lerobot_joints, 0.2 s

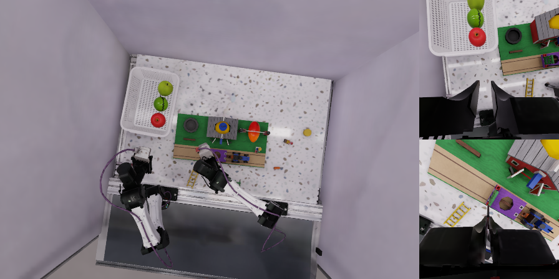R joints 64 104 87 -47 15 28, 209 56 125, 42 26 -87, 53 -85 0, 2. L joints 26 47 61 -60 24 23, 205 338 238, 75 -9 -65, -12 -99 -1, 25. Camera 274 52 1429, 4 1 -100, 13 -99 -1
{"right_j1.pos": 63.9, "right_j2.pos": 103.6, "right_j3.pos": 86.9, "right_j4.pos": -46.9, "right_j5.pos": 15.2, "right_j6.pos": 28.2, "right_grip.pos": 3, "left_j1.pos": 25.5, "left_j2.pos": 46.6, "left_j3.pos": 61.3, "left_j4.pos": -60.5, "left_j5.pos": 23.7, "left_j6.pos": 22.6, "left_grip.pos": 29}

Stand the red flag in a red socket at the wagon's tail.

{"right_j1.pos": 63.8, "right_j2.pos": 103.1, "right_j3.pos": 85.0, "right_j4.pos": -44.8, "right_j5.pos": 15.3, "right_j6.pos": 28.5, "right_grip.pos": 0, "left_j1.pos": 25.5, "left_j2.pos": 46.6, "left_j3.pos": 61.3, "left_j4.pos": -60.5, "left_j5.pos": 23.7, "left_j6.pos": 22.6, "left_grip.pos": 29}
